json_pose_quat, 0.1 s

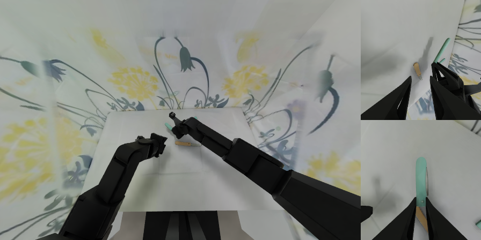R 465 49 66, 17 44 -88, 72 -67 -20, 19. L 392 105 99, 45 -40 -80, 79 -24 56, 39. Base. Camera 223 23 641, 49 -1 -87, 0 -100 1
{"right": {"position": [0.465, 0.049, 0.066], "rotation": [0.179, -0.898, -0.364, -0.169], "gripper": 0.019}, "left": {"position": [0.392, 0.105, 0.099], "rotation": [0.306, 0.782, 0.537, 0.075], "gripper": 0.039}, "base": [0.000, 0.000, 0.000]}

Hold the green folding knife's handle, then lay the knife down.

{"right": {"position": [0.456, 0.034, 0.082], "rotation": [0.203, -0.908, -0.326, -0.169], "gripper": 0.000}, "left": {"position": [0.418, 0.101, 0.117], "rotation": [0.326, 0.801, 0.495, 0.081], "gripper": 0.040}, "base": [0.000, 0.000, 0.001]}
